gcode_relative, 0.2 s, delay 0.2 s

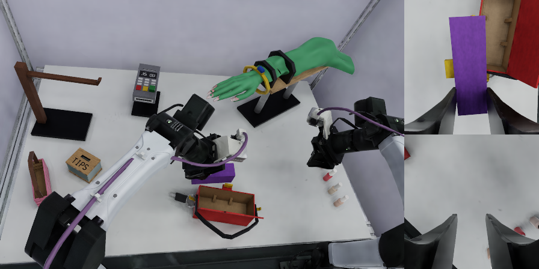R 275 -298 193, 35 44 -83, 77 -64 -1, 35. L 238 27 196, 3 -67 -74, -99 5 -9, 36. Camera -118 200 859, 56 -21 -80, -11 -98 18

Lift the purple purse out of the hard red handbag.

T1 G91 G1 X-0.3 Y2.3 Z-1.0 A0.1 B-0.2 C0.2 S34.7
T2 G91 G1 X13.4 Y22.7 Z-9.3 A0.7 B-0.1 C2.6 S0.0
